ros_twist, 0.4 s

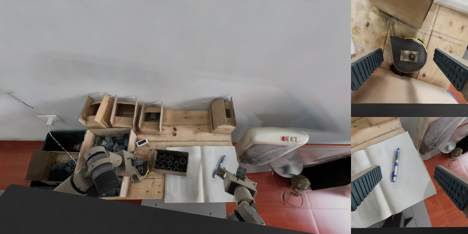R 318 -181 137, 45 -13 -88, -28 -96 0, 76. L 301 210 52, 9 -20 -97, -91 -41 0, 75. Base. Head 8 62. Camera 174 8 831, 46 9 -88, 14 -99 -3

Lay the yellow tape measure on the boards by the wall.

right_twist: {linear: {x: 0.000, y: 0.000, z: 0.000}, angular: {x: 0.00, y: 0.00, z: 0.00}}
right_gripper: {position: 0.076}
left_twist: {linear: {x: -0.003, y: 0.000, z: -0.032}, angular: {x: -0.03, y: -0.01, z: 0.02}}
left_gripper: {position: 0.076}
cmd_vel: {linear: {x: 0.000, y: 0.000}, angular: {z: 0.000}}
head: {pan: 0.00, tilt: 0.00}
